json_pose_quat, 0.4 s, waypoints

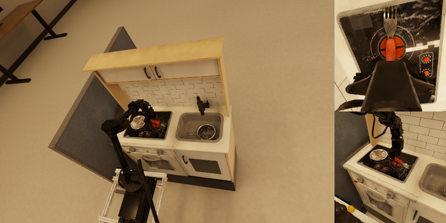R 368 30 103, 2 1 -100, -98 21 -2, 39. Camera -209 -495 980, 54 38 -75, 20 -93 -32
{"arm": {"position": [0.368, 0.030, 0.103], "rotation": [0.010, -0.630, 0.776, -0.003], "gripper": 0.039}}

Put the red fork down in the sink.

{"arm": {"position": [0.365, 0.030, 0.084], "rotation": [0.003, -0.629, 0.777, 0.001], "gripper": 0.035}}
